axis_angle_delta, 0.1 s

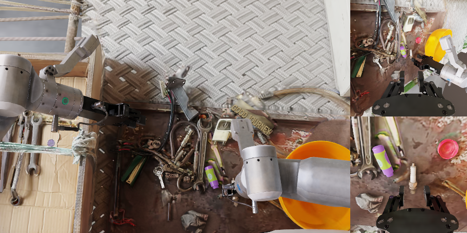R 251 -90 47, 0 1 -100, 6 -100 -1, 34. L 371 136 215, 0 -71 -70, -2 -70 71, 23. Camera 131 53 988, 31 0 -95, 1 -100 0

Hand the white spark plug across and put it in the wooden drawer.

right position: -0.1 0.0 -0.1; rotation: -0.99 0.09 -0.06 0.5; gripper: 2.7
left position: 0.0 0.0 0.0; rotation: -0.99 0.07 0.12 0.1; gripper: 2.4
